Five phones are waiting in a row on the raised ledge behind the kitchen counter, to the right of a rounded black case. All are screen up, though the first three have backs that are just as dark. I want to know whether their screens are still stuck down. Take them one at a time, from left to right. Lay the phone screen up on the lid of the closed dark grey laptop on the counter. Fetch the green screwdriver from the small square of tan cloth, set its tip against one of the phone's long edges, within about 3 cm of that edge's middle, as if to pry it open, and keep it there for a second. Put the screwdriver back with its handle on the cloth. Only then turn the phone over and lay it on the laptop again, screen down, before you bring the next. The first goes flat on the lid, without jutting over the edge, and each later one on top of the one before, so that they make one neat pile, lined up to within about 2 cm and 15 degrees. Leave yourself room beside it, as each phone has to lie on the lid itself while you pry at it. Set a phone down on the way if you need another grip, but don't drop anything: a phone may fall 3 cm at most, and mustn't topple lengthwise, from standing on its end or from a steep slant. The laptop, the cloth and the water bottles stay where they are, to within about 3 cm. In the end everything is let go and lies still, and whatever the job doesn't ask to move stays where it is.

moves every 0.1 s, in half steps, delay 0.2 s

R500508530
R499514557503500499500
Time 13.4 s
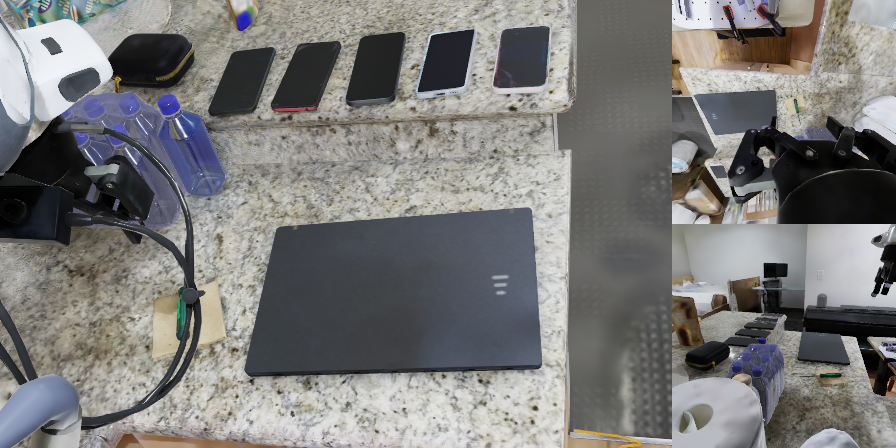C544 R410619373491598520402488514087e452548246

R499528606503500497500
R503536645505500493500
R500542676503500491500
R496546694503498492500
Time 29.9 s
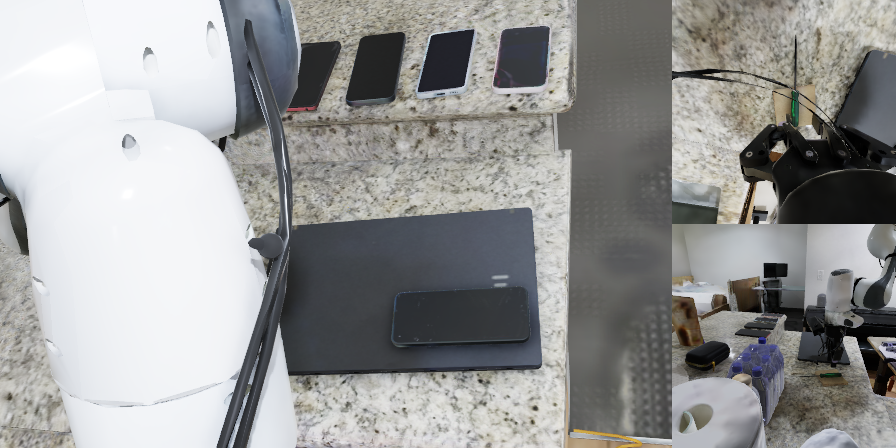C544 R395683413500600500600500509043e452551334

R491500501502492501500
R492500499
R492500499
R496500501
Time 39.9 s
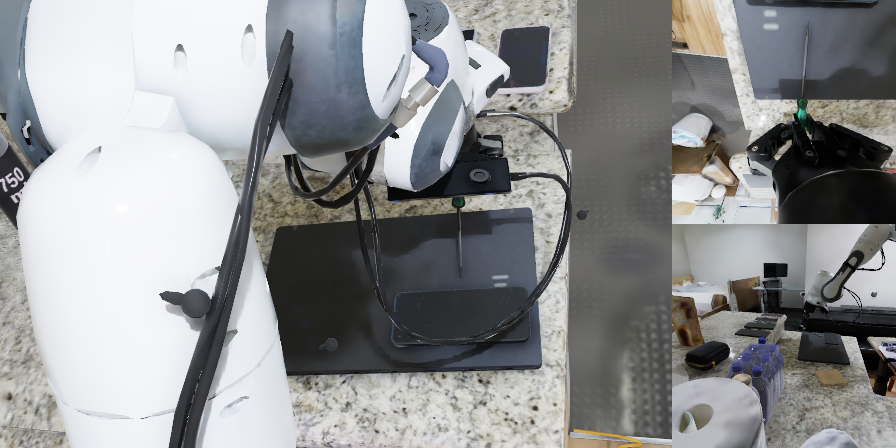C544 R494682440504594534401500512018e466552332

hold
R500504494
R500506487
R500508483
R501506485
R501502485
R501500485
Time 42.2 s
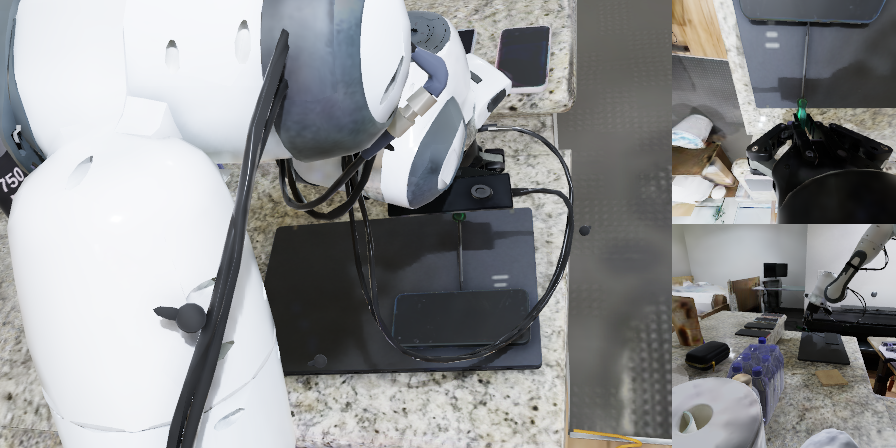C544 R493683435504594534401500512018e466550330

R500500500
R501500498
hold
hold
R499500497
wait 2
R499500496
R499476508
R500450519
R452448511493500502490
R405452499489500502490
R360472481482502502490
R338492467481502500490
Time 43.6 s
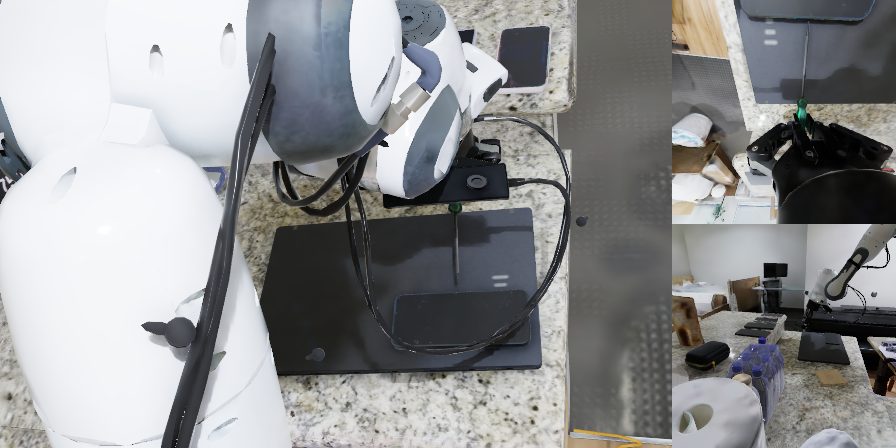C544 R491679435503594534401499511018e464548328

R334508453479504499490
R341514447479504499490
R348514445479504499490
R353512449480504497490
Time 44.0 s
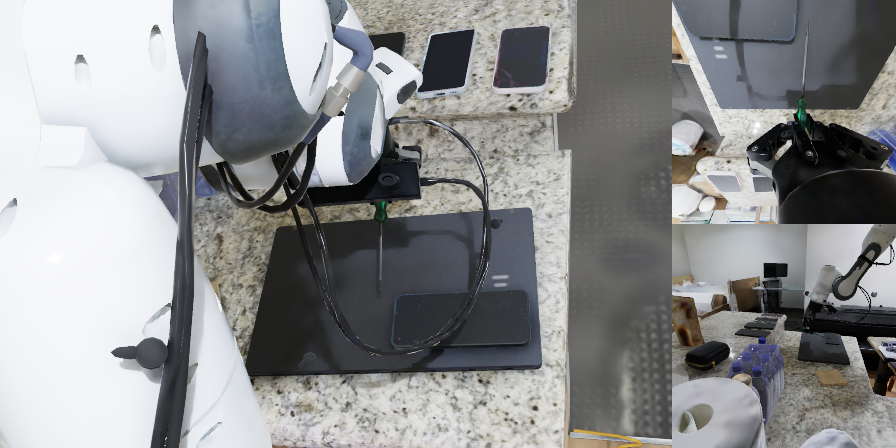C544 R461678431500597525401498510018e456545324

R352510451482504498490
R347510453482504498490
R344510455482504498490
R346512457480504495490
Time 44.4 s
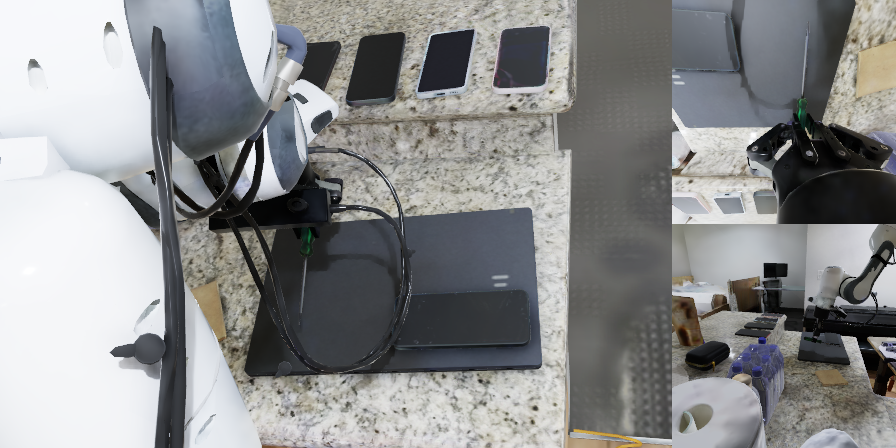C544 R440680424499599517401497510018e451545322

R345510463480504495490
R343512471480504495490
R351530478482504496490
R359552485482504496490
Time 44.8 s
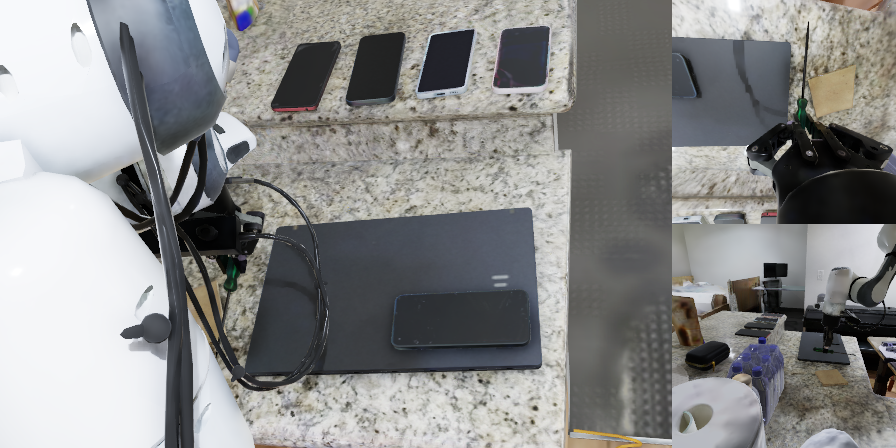C544 R412681414498600507400497509018e444545322

R405580499487506495490
R447600511491506495490
R482594521495506496490
R497580528499506496490
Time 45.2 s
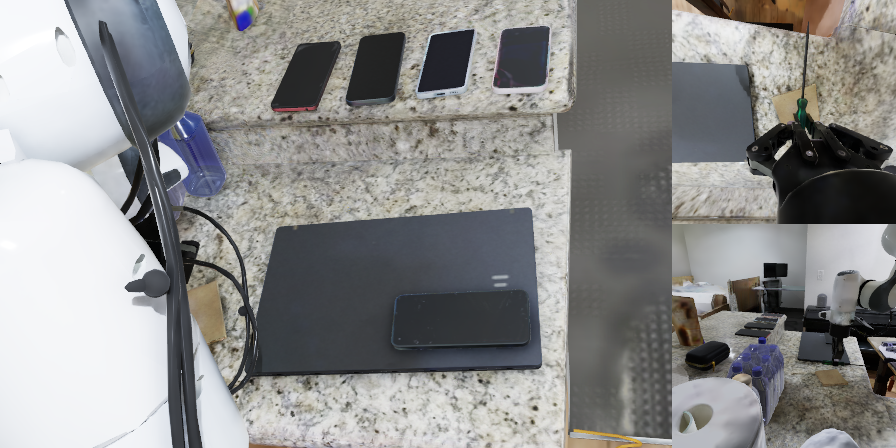C544 R394687408498600500400498509018e439548326

R500554530499504496490
R502530530502504494490
R500516530502504494490
R503510528504504495490
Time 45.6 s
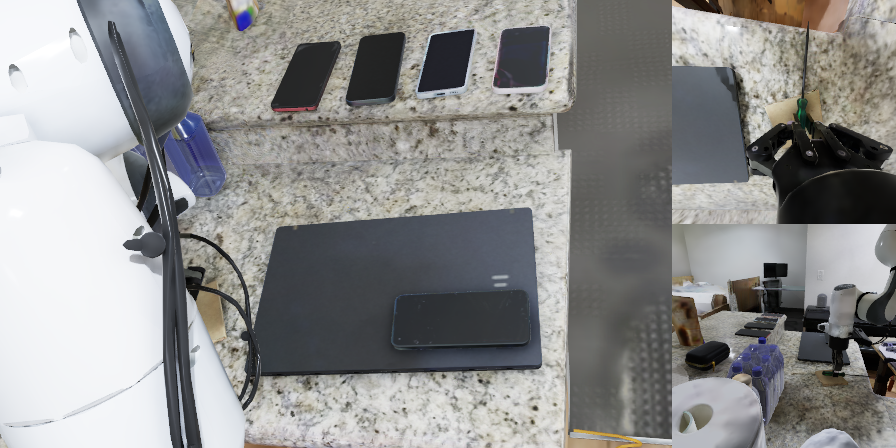C544 R394696408497600498401498510018e437552332

R502510526504504495490
R503510522502504494490
R502512520
R500510513
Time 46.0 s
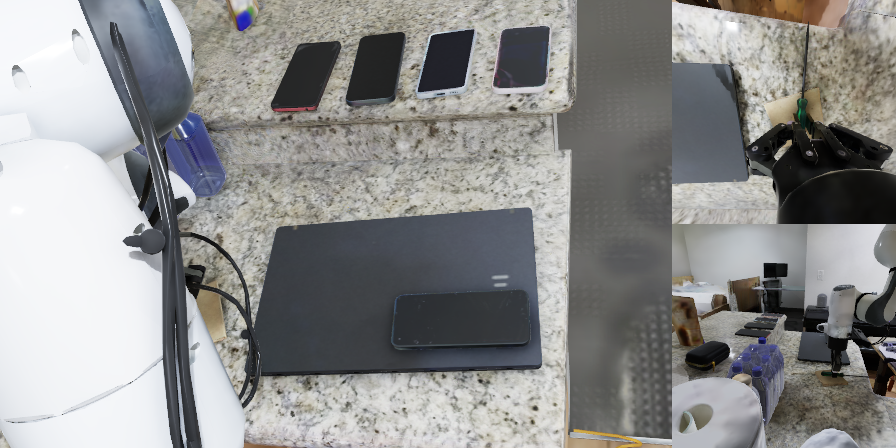C544 R394696410498600499401498511018e437553333

R498508506
R497504501
hold
hold
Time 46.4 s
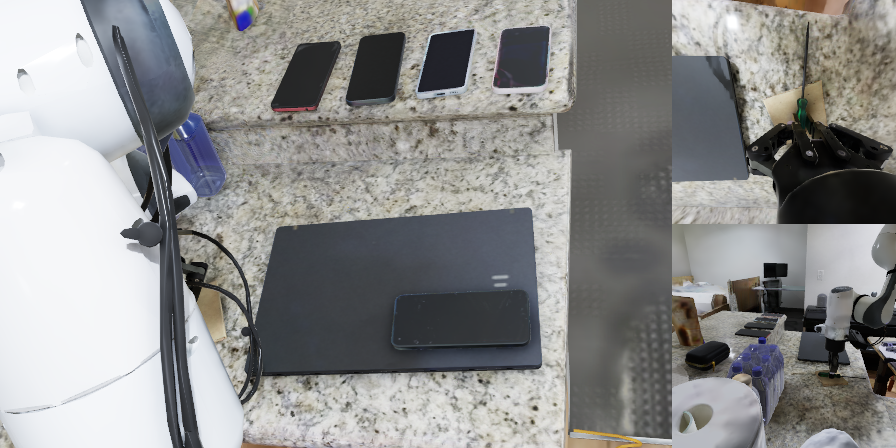C544 R394697412499600500401499512018e436554335

R502500494
R502500494
R502500494
R502500494
R501500496
R501500496
R501500496
R501500496500500500522
R501500496500500500522
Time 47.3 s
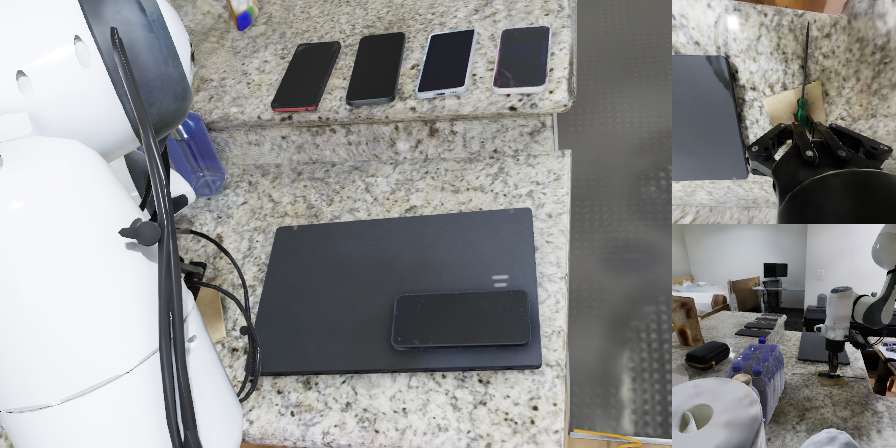C544 R394697412500600500401500512018e436555335

R501500496500500500522
R500498500502500501513
hold
hold
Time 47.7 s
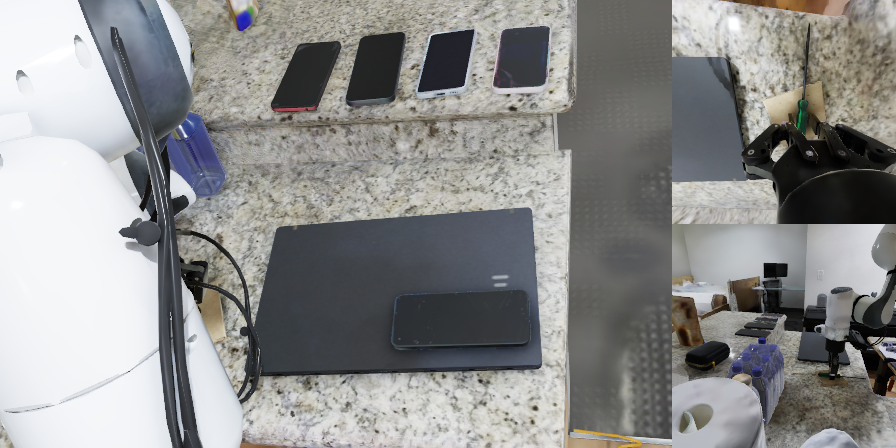C544 R394698411500600499401500512037e436555335

hold
hold
hold
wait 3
R503468499500500500540
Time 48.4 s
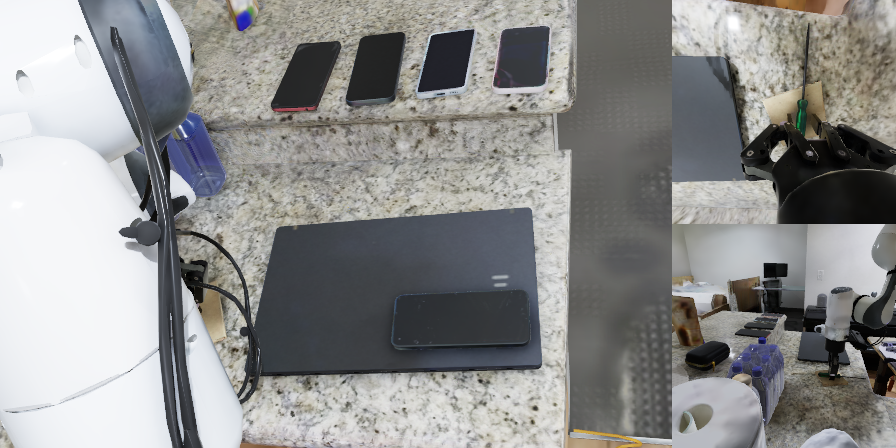C544 R394698412500600500401500512039e436554335

R503440499500500500540
R535410491493510508540
R569390479484522516536
R616412464476538528527
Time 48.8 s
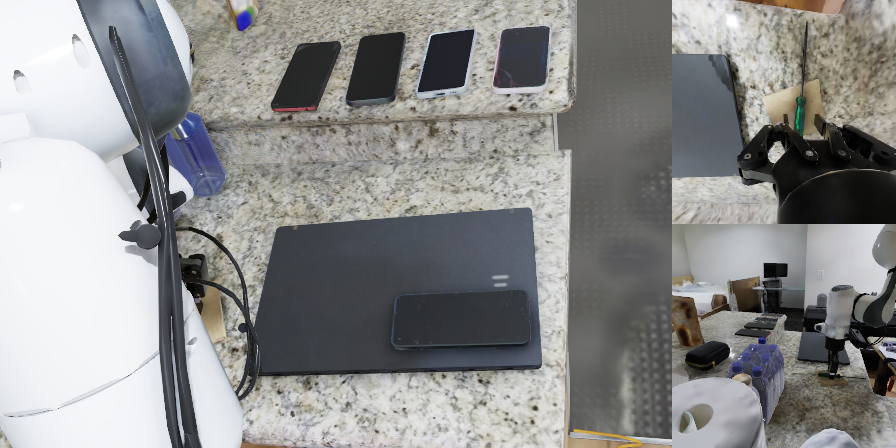C544 R394693413499600501401499513060e438552332

R650440457470548536518
R668470448467554541509
R669488446465556545500
R661494450467556546500
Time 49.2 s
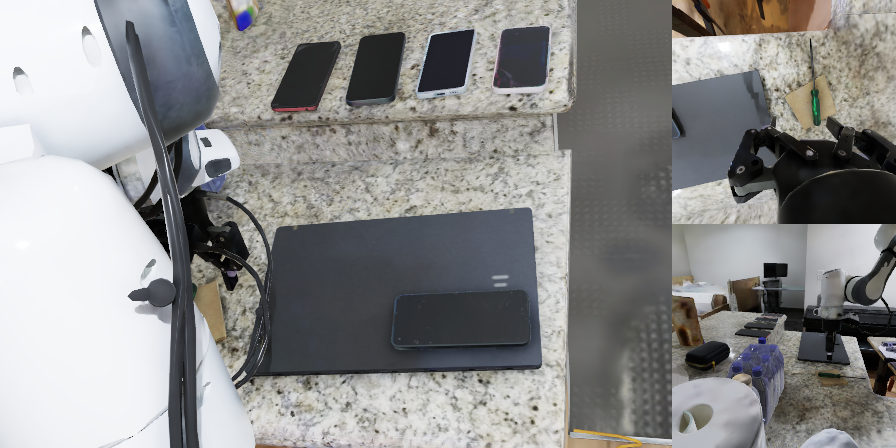C544 R414682409485598491408489537087e446546325

R655492456468558548500
R648490463470558549500
R646488468470558549500
R646492475472560550500
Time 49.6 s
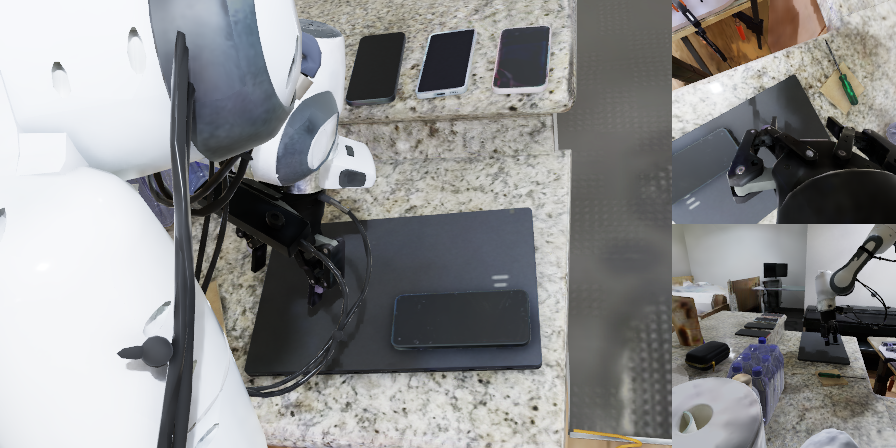C544 R442683401461590483428482567087e457545323

R648498483472560550500
R651506491472560552500
R655510499472560552500
R660514502473560552500
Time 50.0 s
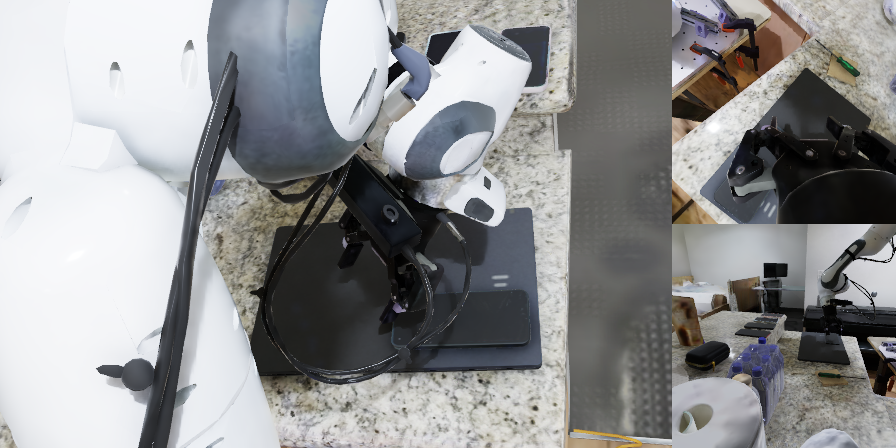C544 R466681393438577486458482589087e468548325

R663518506472562550500
R654518509474558546500
R644516512477554543500
R612512520481542536500
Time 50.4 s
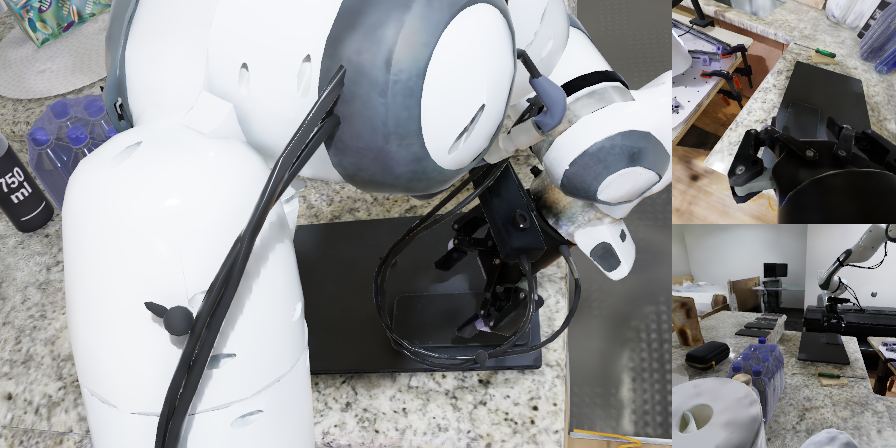C544 R488682388422563497487489599087e481554329

R587510524486532529500
R551506530493518521500
R524502534497510514500
R510498533501504509500
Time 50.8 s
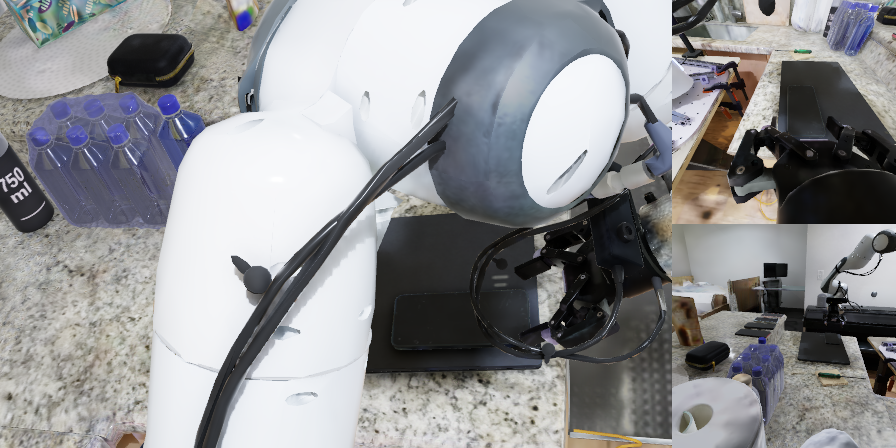C544 R505684386414550509511500599087e493563333

R504496531504502508500
R503494528504502508500
R503496527504502508500
R504500520502502505500
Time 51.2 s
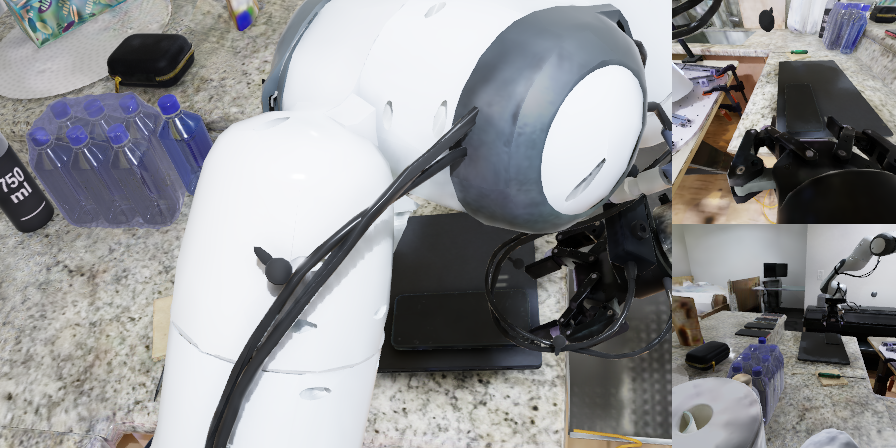C544 R506684387414549510512501599087e495566334

R504504514
R502504507
hold
hold
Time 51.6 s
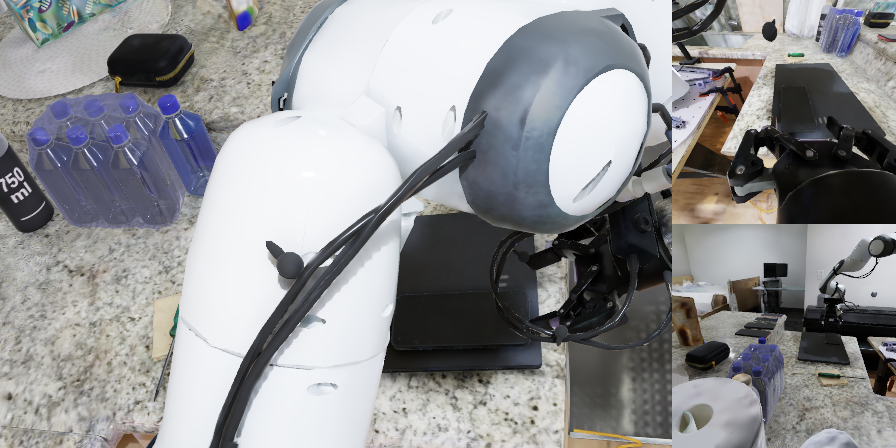C544 R507684390412547511512501599087e496567335

R501496498
R501494498
R501494498
R501496498
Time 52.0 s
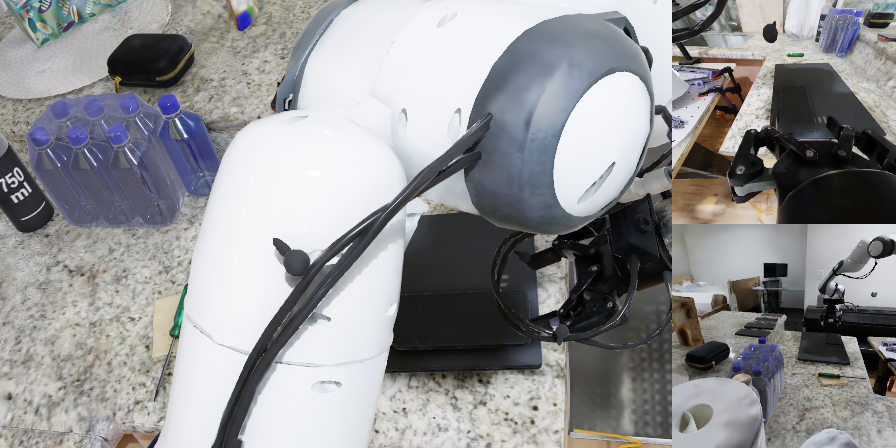C544 R507685390412547511512501599087e497568335

R499496497
R498496499
R498496499
R498496499
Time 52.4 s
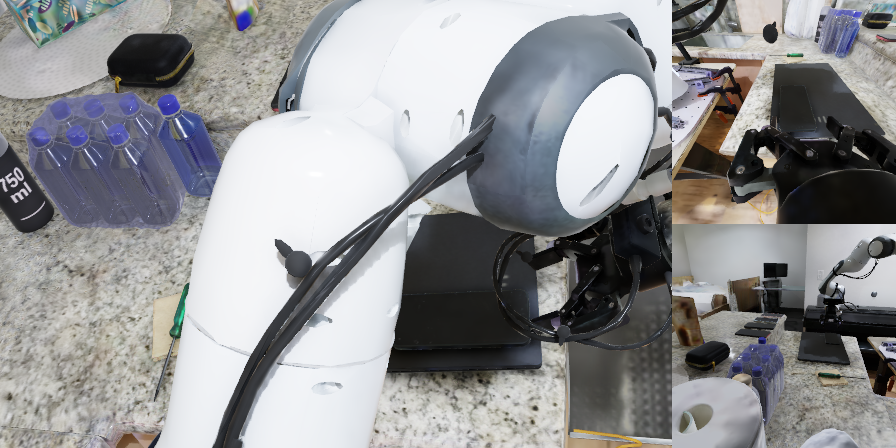C544 R507685390412547511513500599087e497568335

R499496497
R499496497
R499498497
R497500497
R498500495
R498502495
R498502495
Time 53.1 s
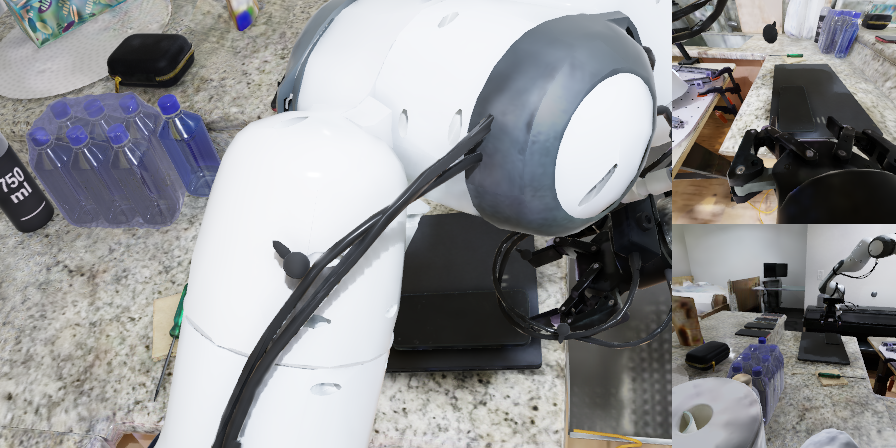C544 R507684390412547511513500599087e497568335

R497502497
R499500497
hold
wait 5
R487526502
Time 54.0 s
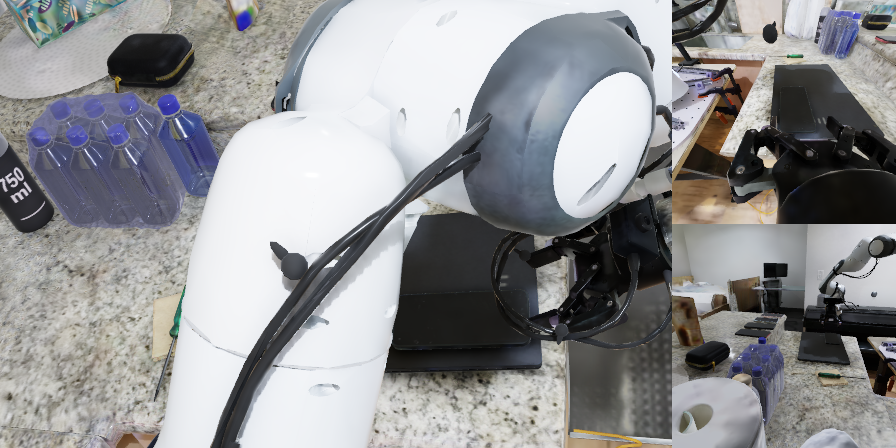C544 R506684390412547511513500599087e496568335

R471546505
R462558506
R459564509
R471550511
R485536512
R496524511
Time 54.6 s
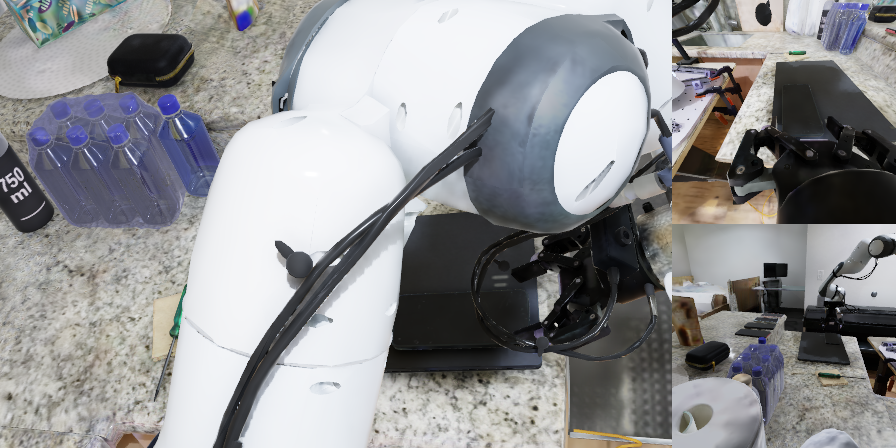C544 R501690389412547509512503599087e496568336

R502516513506500500500
R504514514506502500500
R502514511
R504514508
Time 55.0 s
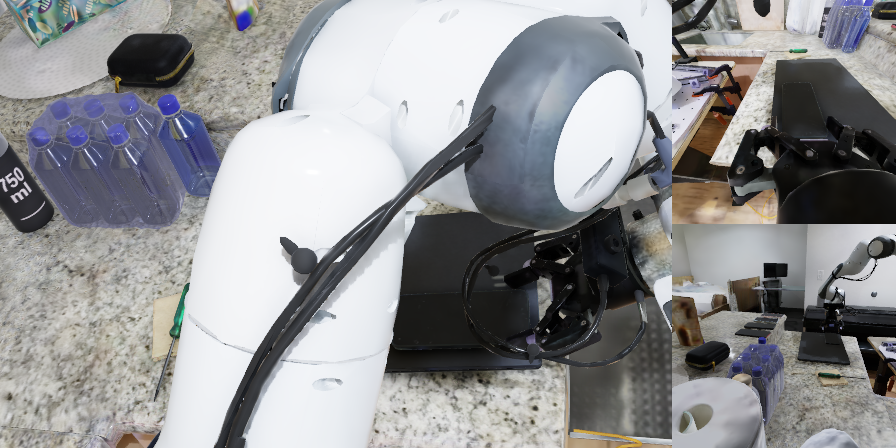C544 R500691390412547510512502599087e496569337

R502510505
R503504503
R505500504
R503498503
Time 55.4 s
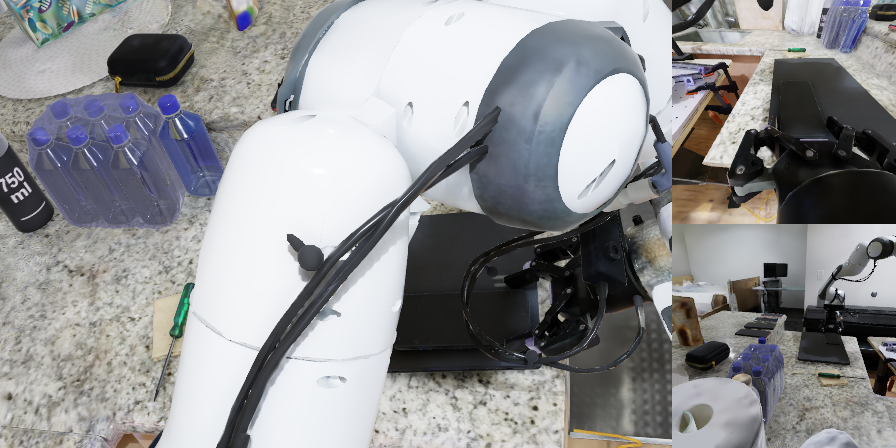C544 R500693390412547511513500599087e496570337

R502496501
hold
R501498496
R499498496
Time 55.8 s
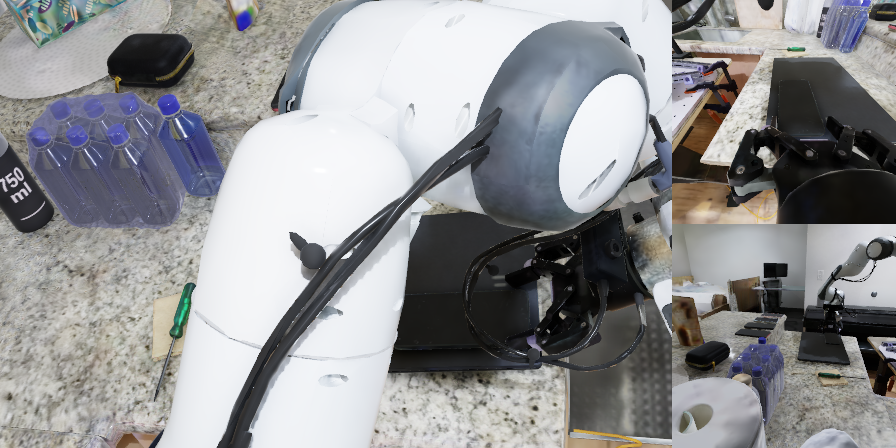C544 R500693391412547511513500599087e496570337

R499498497
R499498497
R497498497
R497498497
R497498497499498502460
R499498497499498502460
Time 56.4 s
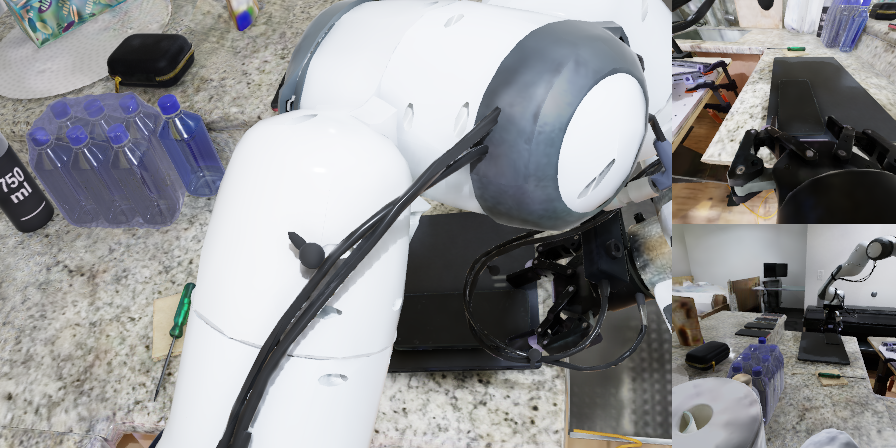C544 R500693391413547511513500599087e496570338

R499498497499500502460
R501500498500500500460
R501500498500500500460
R500500500500500500460
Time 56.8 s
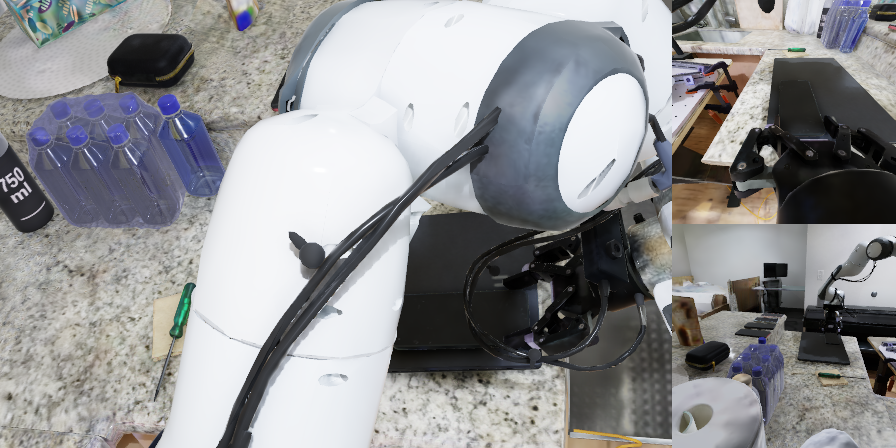C544 R500693391412547511513500599079e496570338

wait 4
R525498496
R551496494500498500490
R566496493
R575498492
R555498494
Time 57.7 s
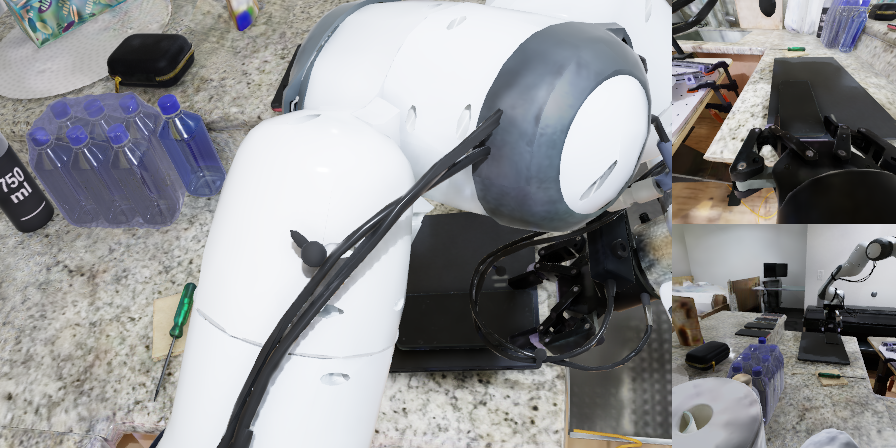C544 R504693390413547511512500599079e498572338

R533498497
R515498501
R506498502
R504498501500496500514
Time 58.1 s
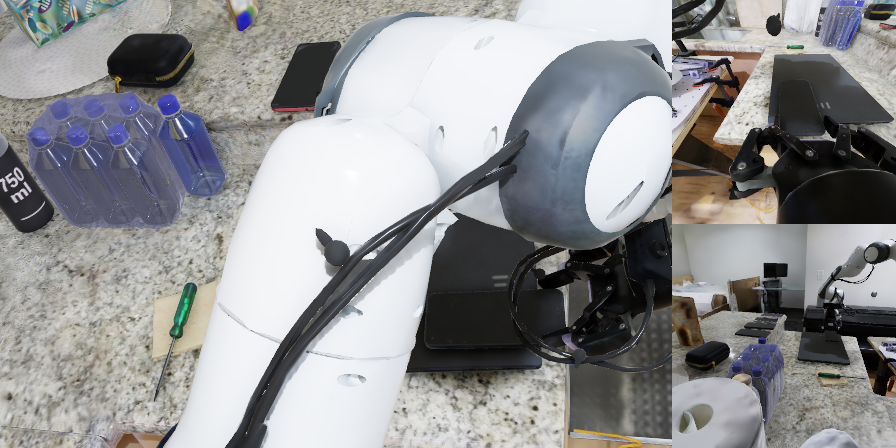C544 R510693389412547512513500599079e501574337

R504498501500496500508
R501498503500498500508
hold
hold
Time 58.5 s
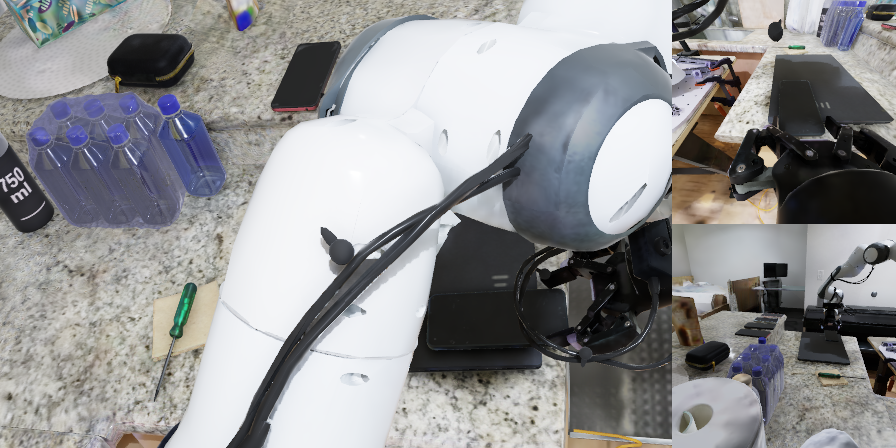C544 R511693390412547510511500599087e501575338

hold
hold
hold
hold
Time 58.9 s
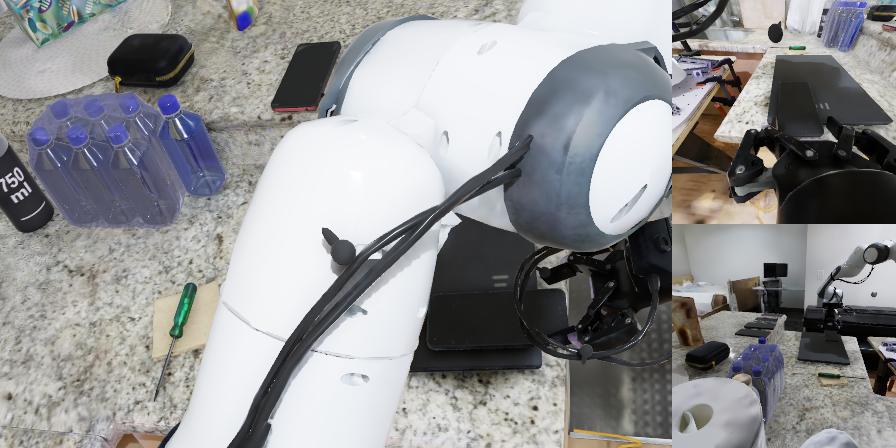C544 R511692390412546510511500599087e501575338

hold
hold
R500516500
R500532500
